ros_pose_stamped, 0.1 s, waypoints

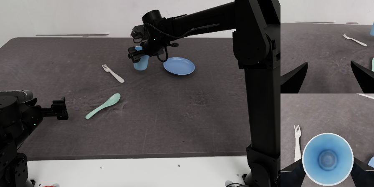R 484 -14 91, 59 34 -73, 51 -86 0, 71. L 230 283 83, 95 -5 -30, -3 -100 6, 88. Camera -157 16 470, 73 -4 -68, -3 -100 2
right_pose: {position: {x: 0.4845, y: -0.0142, z: 0.0910}, orientation: {x: -0.897, y: -0.244, z: -0.356, w: 0.094}}
right_gripper: {position: 0.0708}
left_pose: {position: {x: 0.2302, y: 0.2832, z: 0.0833}, orientation: {x: 0.805, y: 0.003, z: 0.592, w: 0.033}}
left_gripper: {position: 0.0878}

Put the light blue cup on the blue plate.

right_pose: {position: {x: 0.4955, y: -0.0484, z: 0.1005}, orientation: {x: -0.902, y: -0.214, z: -0.366, w: 0.084}}
right_gripper: {position: 0.0563}
left_pose: {position: {x: 0.2302, y: 0.2833, z: 0.0833}, orientation: {x: 0.805, y: 0.003, z: 0.593, w: 0.032}}
